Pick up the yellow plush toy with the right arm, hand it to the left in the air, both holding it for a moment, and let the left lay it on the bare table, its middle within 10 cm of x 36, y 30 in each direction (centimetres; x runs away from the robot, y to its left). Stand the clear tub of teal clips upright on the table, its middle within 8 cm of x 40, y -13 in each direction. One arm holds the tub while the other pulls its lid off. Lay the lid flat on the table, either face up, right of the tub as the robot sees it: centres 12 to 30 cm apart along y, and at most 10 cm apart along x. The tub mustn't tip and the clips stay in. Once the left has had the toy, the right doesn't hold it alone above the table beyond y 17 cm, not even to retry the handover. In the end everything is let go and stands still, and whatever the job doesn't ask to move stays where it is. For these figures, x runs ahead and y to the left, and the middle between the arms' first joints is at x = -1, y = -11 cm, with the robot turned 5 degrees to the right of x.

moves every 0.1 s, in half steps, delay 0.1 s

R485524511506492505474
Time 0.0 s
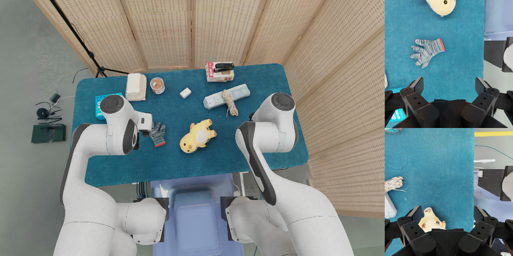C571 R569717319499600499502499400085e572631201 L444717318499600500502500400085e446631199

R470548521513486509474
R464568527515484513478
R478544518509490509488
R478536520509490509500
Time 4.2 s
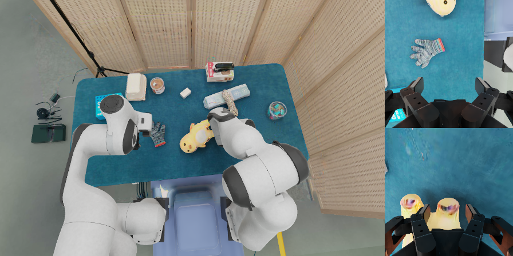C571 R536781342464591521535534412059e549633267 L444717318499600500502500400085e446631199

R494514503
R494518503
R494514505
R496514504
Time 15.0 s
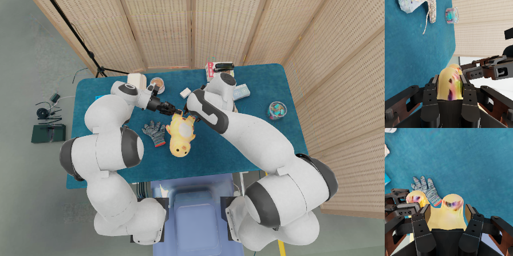C571 R503737350458590490585535461057e562627256 L487741355590534474532406490033e441640283

R549468510498504496527
R545464512498502498524
R555482511496506500515 L472504494498498500490
R567512514494510495506 L445508489498494502490
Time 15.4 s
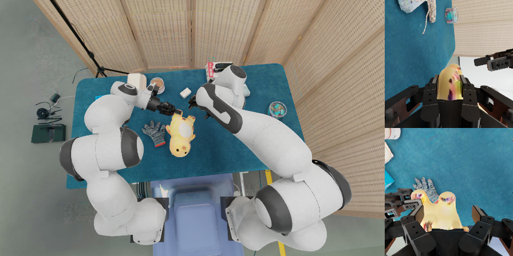C571 R510730352458590490584534459082e567625253 L486741355590534474532406491033e440640283

R583518519492512495500 L425510485498492500490
R557504513496508498500 L455504490
R553504513496508498500 L463502491498496500490
R561510513494510495500 L455508492498494502490
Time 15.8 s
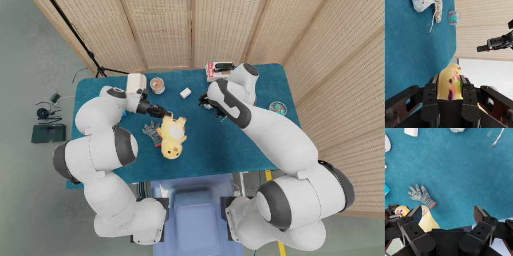C571 R522732354459590489582531451085e569626254 L474743353592533478532406494033e436640282

R585512517492512495500 L431510488498492502490
R561506513496508498500 L451504490
R551506512496508498500 L460504493500496500490
R561512513494510497500 L454510494498496500490
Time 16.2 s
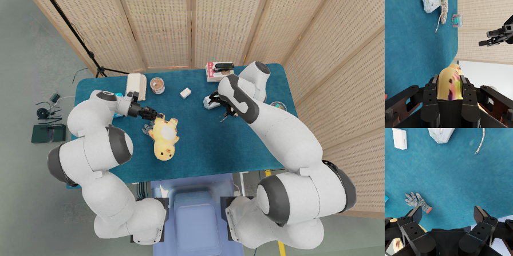C571 R534733356459591489578528445085e570626255 L463744351592533481533406496033e433640282

R585514517492512497500 L431512488498492500490
R559506511494508497500 L449506490
R549506512496506498500 L459504492500496500490
R559510513494510497500 L454506494498496502490
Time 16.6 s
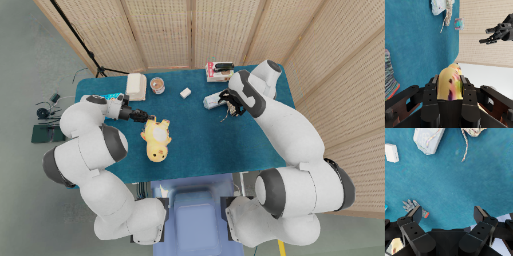C571 R545735359459591488575525438085e569627258 L452746349593533486533406499033e429641282

R587516518492512499500 L433510490498492500490
R559508511496508502500 L451504490
R549508512496508500500 L459506492498496500490
R559512513494510497500 L454508494498496502490
